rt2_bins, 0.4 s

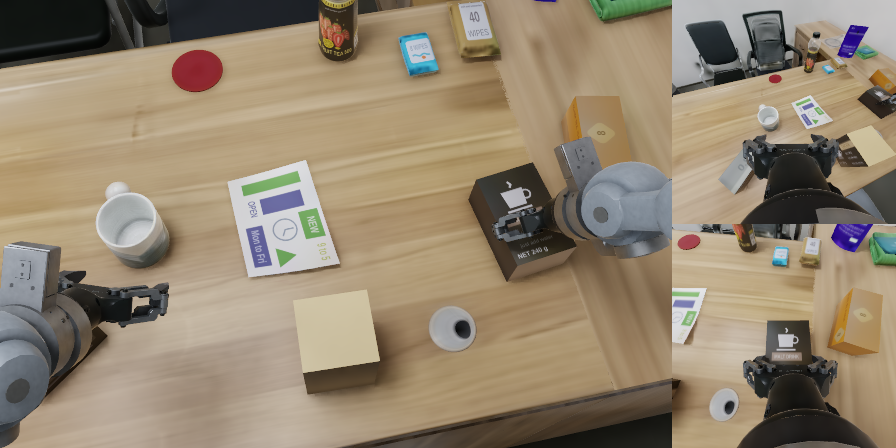R 486 -324 49, 38 5 -92, 12 -99 0, 102. L 436 240 236, 54 -20 -82, -34 -94 0, 102. Camera 113 49 1013, 40 -8 -91, -20 -98 0

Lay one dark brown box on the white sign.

0 129 128 129 128 128 128 38 128 128 128 128 128 128 0
